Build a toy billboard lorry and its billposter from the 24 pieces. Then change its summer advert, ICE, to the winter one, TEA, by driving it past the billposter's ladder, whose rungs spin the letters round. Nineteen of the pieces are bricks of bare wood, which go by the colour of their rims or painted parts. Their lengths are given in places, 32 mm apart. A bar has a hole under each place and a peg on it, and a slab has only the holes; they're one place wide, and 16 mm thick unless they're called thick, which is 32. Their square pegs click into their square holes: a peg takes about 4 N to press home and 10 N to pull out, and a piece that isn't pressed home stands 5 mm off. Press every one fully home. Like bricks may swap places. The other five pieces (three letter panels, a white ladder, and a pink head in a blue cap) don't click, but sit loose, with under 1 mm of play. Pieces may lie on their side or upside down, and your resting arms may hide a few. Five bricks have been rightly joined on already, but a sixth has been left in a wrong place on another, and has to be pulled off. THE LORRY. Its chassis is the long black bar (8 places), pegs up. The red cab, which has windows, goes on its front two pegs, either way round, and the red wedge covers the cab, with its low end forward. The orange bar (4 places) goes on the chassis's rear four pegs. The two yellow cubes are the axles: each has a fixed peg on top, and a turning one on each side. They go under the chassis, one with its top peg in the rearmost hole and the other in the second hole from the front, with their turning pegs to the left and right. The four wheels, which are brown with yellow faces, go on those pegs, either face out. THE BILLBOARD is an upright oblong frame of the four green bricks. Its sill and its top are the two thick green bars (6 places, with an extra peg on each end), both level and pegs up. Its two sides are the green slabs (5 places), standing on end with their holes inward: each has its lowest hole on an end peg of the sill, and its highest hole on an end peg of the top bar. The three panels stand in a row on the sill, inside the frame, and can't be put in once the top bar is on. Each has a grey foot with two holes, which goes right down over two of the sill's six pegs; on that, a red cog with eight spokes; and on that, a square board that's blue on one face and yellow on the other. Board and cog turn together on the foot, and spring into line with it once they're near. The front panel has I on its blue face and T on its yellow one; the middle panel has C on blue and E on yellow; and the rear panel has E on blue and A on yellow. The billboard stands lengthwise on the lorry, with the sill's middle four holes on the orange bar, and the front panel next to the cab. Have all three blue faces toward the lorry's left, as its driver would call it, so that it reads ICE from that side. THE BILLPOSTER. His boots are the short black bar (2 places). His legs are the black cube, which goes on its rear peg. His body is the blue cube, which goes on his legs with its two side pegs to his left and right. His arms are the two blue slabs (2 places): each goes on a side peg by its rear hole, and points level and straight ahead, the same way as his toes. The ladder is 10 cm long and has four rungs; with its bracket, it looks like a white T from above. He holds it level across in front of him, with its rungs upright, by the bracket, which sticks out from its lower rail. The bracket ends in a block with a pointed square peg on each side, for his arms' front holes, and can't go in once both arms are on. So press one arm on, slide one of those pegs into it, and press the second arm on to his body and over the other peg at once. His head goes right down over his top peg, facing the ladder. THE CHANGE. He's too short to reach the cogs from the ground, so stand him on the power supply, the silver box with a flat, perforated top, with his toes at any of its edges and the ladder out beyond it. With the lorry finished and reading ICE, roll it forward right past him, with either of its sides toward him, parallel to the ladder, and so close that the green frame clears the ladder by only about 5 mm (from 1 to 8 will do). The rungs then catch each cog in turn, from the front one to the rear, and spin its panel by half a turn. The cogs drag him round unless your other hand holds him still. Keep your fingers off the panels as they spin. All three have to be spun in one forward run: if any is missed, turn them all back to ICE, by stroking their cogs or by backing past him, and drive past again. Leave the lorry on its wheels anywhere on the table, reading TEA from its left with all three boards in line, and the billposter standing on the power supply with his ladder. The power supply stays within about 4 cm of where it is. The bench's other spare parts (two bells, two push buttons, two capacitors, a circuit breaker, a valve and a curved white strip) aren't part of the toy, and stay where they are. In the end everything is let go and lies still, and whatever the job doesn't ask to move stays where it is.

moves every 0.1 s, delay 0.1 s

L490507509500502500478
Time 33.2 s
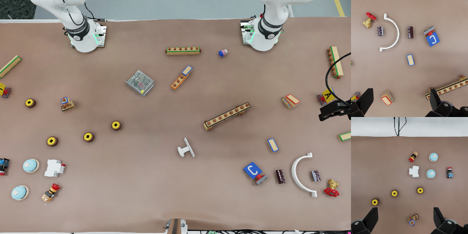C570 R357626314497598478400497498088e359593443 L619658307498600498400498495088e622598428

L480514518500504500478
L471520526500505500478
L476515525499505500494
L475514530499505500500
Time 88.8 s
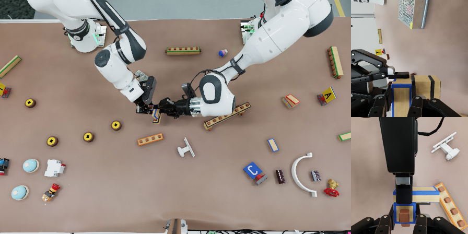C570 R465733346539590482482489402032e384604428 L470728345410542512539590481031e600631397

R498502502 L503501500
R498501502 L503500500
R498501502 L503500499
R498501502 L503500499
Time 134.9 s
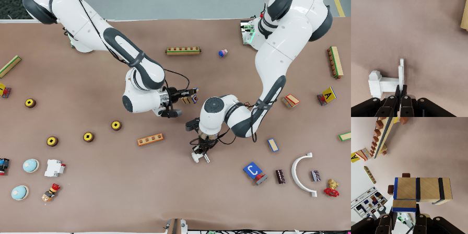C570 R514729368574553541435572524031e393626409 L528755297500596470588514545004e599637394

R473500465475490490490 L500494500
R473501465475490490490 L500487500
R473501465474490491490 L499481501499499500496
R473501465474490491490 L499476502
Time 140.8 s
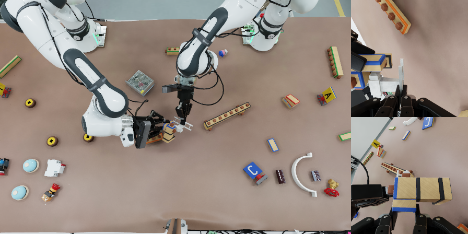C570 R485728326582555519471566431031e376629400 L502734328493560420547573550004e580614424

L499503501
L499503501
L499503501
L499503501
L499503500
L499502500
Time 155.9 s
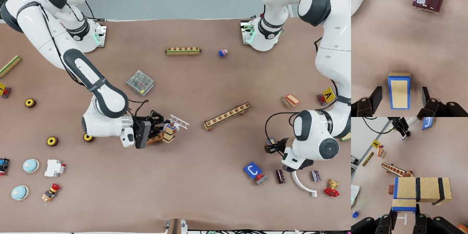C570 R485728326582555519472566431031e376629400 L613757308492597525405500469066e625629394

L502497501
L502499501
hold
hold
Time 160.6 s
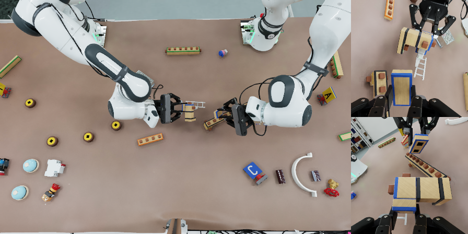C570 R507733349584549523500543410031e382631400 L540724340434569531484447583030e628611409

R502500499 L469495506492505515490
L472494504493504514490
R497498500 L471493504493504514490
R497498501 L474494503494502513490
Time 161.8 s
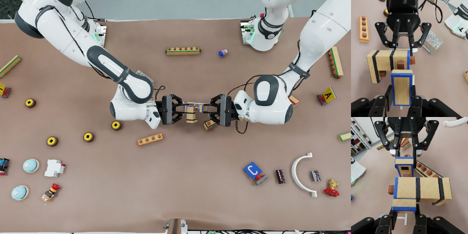C570 R508733348584549522499543410031e383632400 L527726345427561532503456590030e629615405

R497500503 L487496497500497504490
R497501503 L489495496501497504490
R498501503 L491494496501497504490
R498501503 L491494496501497504490
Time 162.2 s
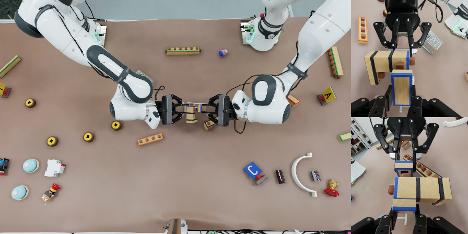C570 R508733348584549522499543410031e383632400 L525726345427561532503457590030e629616405

R499500502 L491494496501497504490
L492495496501497504490
L494496497500498503490
L497497498
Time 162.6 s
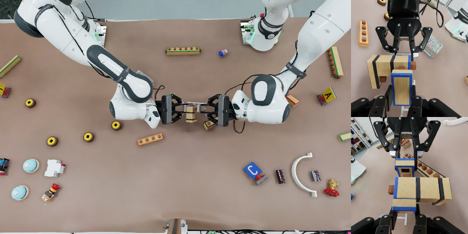C570 R508733349584549523499543410031e383631400 L524725345425559531502456590030e629616405

L499498498
L501498499
L501499499
hold
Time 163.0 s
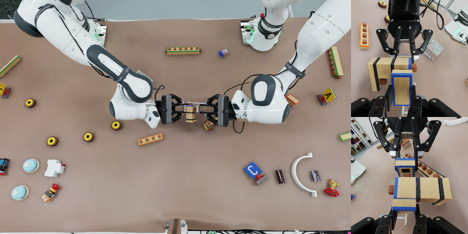C570 R508733349584549523499543410031e383631400 L523725344424558530502456590030e629616404

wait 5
L499501500
L498502500501500501490
L498502500
L498502500
L498501499
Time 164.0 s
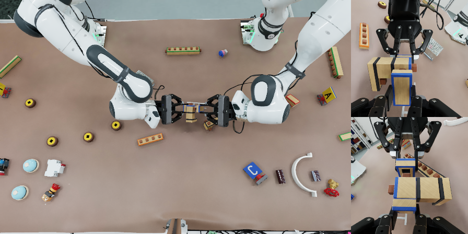C570 R508733349584549523499543410031e383631400 L523726345424557530502456590030e630617404

L498500498
L499499498
hold
hold
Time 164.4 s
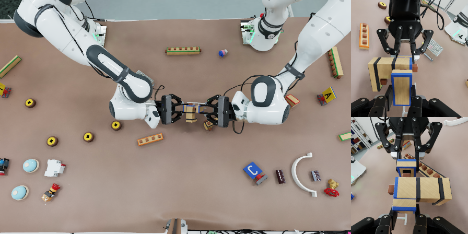C570 R508733349584549523499543410031e382631400 L523726344423557530502456590030e630617403

hold
L498500502
L497501502
L497501502
L498501502
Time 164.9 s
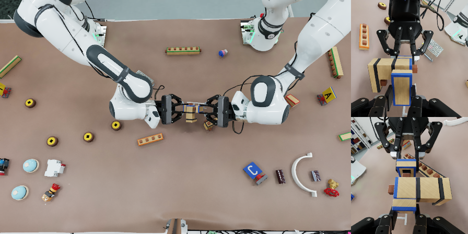C570 R508733349584549523499543410031e382631400 L522725344423557530503456590030e630617403

hold
hold
L500501500
L500501499
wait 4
L500502499
L499503499
L499503500
L500503500
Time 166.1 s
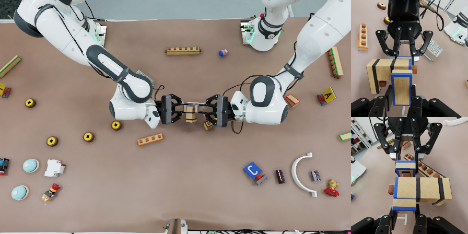C570 R508733349584549523499543410031e382631400 L521726345423557530503456590030e629617403

hold
hold
L500501499
L499501500
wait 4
L499501500
L499501501
L498501501
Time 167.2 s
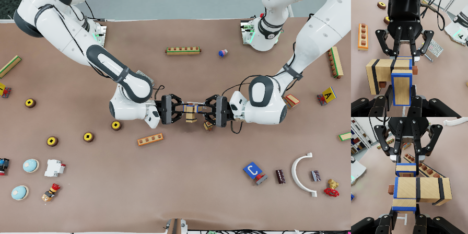C570 R508733349584549523499543410031e382631400 L521726345423557530503456590030e629618403

L498501501
R502498500 L496502501501501499490
R503497499 L495502502501502499490
R505496499500500499490 L494502503
R507494499 L493503505501501498490
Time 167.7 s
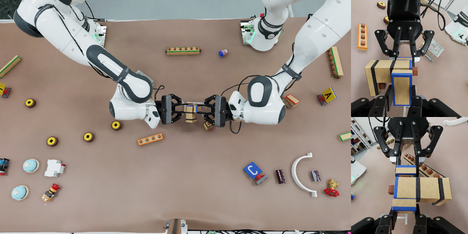C570 R507733349584549523499543410031e382631400 L520727345424557530503456590030e628618403

R509493500500500498490 L492503507501500499490
R510491499 L490502509501499500490
R512490499 L489502509502499502490
R513488499500500497490 L488502509502499503490
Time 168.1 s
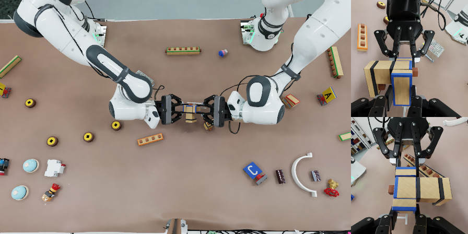C570 R507733348584549523499543410031e382631400 L519727345424557530503456590030e628618402

R515487498500500497490 L488502510503501503490
R516485498500500496490 L487502509503502502490
R516485498500500496490 L488502509502503501490
R517485498500500496490 L488503510502503499490
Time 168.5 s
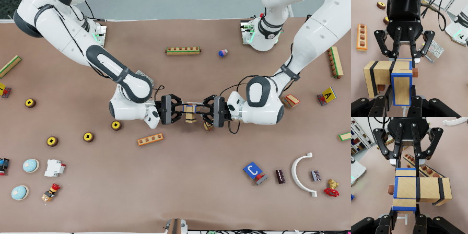C570 R507733349584549523499544410031e382631400 L519727345423557530503456590031e628618402

R517485498500500496490 L488502511501502499490
R517485498500500496490 L489502511501501498490
R517485499500500496490 L489502512501500500490
R517485499500500496490 L488501512
R517485499500500496490 L488501511501500502490
R517485499500500496490 L488501511502501503490
R512490499499500497490 L493501507502501501490
R507495500499500499490 L498501504501502500490
R502499501 L502500501501502499490
R499503502499499500490 L505500500500501497490
R496505502 L508500498500501497490
R494507502499499501490 L509499498499499497490
R493508503 L511498498499498497490
R493508503 L511498497
R493508503 L511498497499499498490
R495506502 L509499498
R497504502 L507499499500500499490
R499502502 L505499501
R500501502499499500490 L504499501
R500501502 L504499501
R500501502 L504499501
R500501502 L504499501
R500501502 L504499501
R500501502 L504499501
R500501502 L504499501
R500501502 L504499501
R500501501 L504500501
R500502501 L503500501
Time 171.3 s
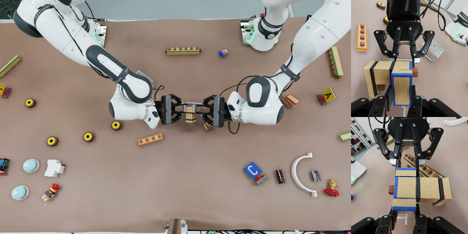C570 R507733349584549523499543410031e382631400 L519727345424557531503456590030e628619402

R499502501 L503500500
R499502500 L503501500
R499503500 L502501500
R498503500 L502501500
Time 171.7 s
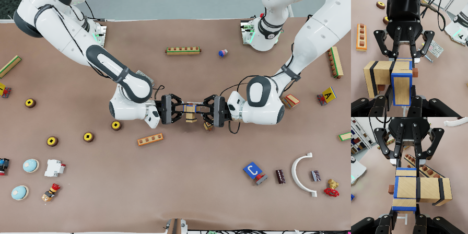C570 R508733349584549523500543410031e382631400 L519727345424557531503456590030e629619402

R499503500 L502501499
R499502500 L502501499
R499502500 L502500499
R498502500 L502500499
R498502500 L502500499
R499502500 L502500499
R499502500500500501514 L502500499
R499501500500500501513 L502500499
R499502500500500501513 L502500499
R499501500500500500509
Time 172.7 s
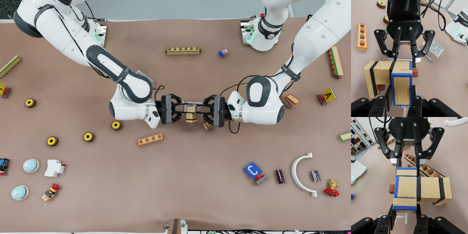C570 R507733349584549523500543410039e382631400 L520727345424557530502456590030e629619402

R490496498 L497498505
R480491496 L492498508
R470486500497501502500 L484497516507496499490
R463482505494501505500 L478497523512490497490
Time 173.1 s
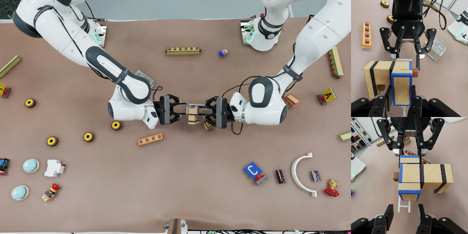C570 R503735348583550523499542409044e381629401 L521728344424558530501455589030e629618403

R467476515490500511532 L474496526517485496490
R473472522486501516532 L474497527518481496490
R478472527482501519532 L475497527519480495490
R480472530481501521520 L477497526519480495490
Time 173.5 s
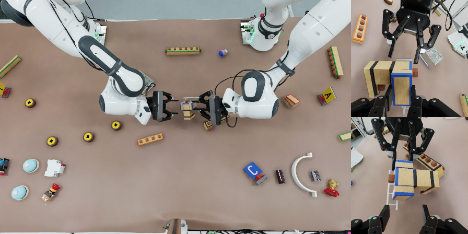C570 R495732351579559519497534406062e379621406 L514727351422556529488442580030e626616404

R481473531482501522508 L477497525520480495490
R480474529482501522500 L477497524520480496490
R479474525482502522500 L477497524520480496490
R479474524482502521500 L476497524520480496490
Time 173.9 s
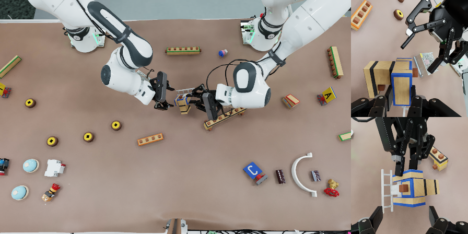C570 R491726360563577508495515401076e382608421 L507727359420555525471428563030e623614406

R479473523482502520500 L476497524520480496490
R481473523483502519500 L476496523520480497490
R486477517487502513500 L483496516514486498490
R489478515489502510500 L485496514513487498490
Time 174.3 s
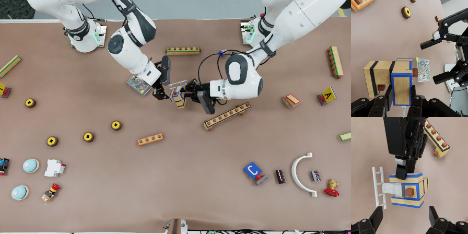C570 R485722367544590495495497400076e384601435 L501727367418554521458419541030e621612408

R491479512489502509500 L486495511513488499490
R492481510490502509500 L486495510512488499490
R496482510492502506500 L487495509510490499490
R499488509494502504500 L490496505506493500490
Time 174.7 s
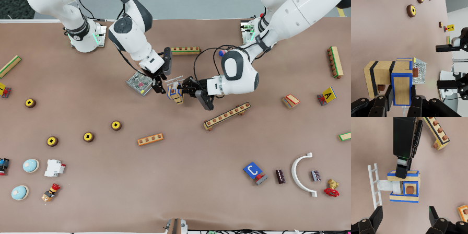C570 R481719371532594485497485401076e383597443 L497727372417553519452416525030e620612408

R501493506496502504500 L492496502504495500490
R502497504496502504500 L494495499502496501490
R504499503496502503500 L495495498501497501490
R505500503496502503500 L495495498
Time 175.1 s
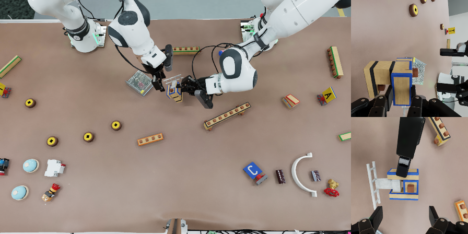C570 R479719372527594481498481402076e382597445 L497727373417553519451416522030e619612408

R507501503497501502500 L495495498
R508499502 L495496499
R509498501 L497496498
R509497500 L498497498
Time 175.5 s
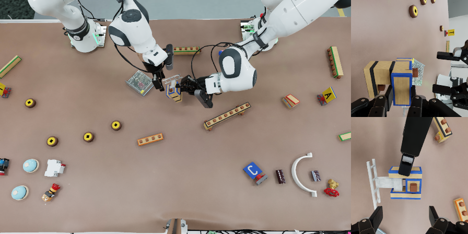C570 R479721373524595479500478402076e383597445 L496727373417552518451415520030e619612408

R509496499 L499498497
R509496500 L499499497
R510496500 L499499498
R510496500
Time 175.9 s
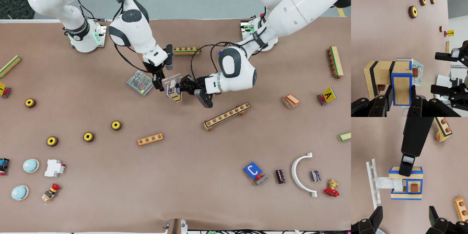C570 R479721374524595479499478402076e383597445 L496726373416552517451415520030e619611409

R509496498
R507496497
R504498496
R502500497
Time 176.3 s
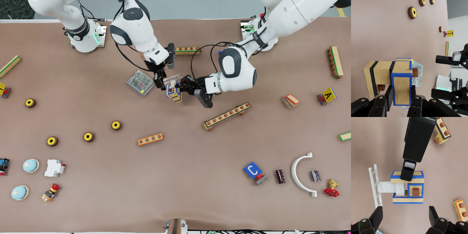C570 R481719374525594478498478403076e383597445 L496726372416552517451415520030e619611409

R501501498
hold
hold
hold
